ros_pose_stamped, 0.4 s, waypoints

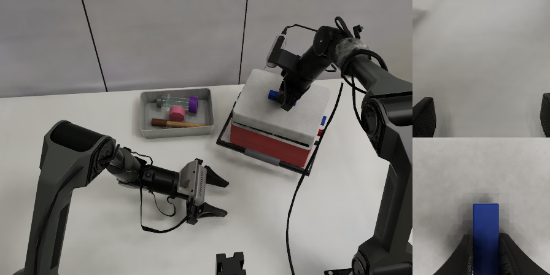R 453 -225 150, 22 28 -93, 87 -48 7, 16. L 246 -53 36, -16 -89 -42, -98 18 1, 71. Camera -211 34 919, 58 -6 -81, -10 -99 0
right_pose: {position: {x: 0.4526, y: -0.2249, z: 0.1495}, orientation: {x: -0.843, y: -0.506, z: -0.170, w: 0.063}}
right_gripper: {position: 0.0160}
left_pose: {position: {x: 0.2457, y: -0.0527, z: 0.0357}, orientation: {x: 0.543, y: -0.645, z: 0.342, w: 0.416}}
left_gripper: {position: 0.0711}

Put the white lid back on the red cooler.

right_pose: {position: {x: 0.4501, y: -0.2249, z: 0.1400}, orientation: {x: -0.843, y: -0.508, z: -0.162, w: 0.067}}
right_gripper: {position: 0.0000}
left_pose: {position: {x: 0.2457, y: -0.0527, z: 0.0355}, orientation: {x: 0.543, y: -0.645, z: 0.342, w: 0.416}}
left_gripper: {position: 0.0724}
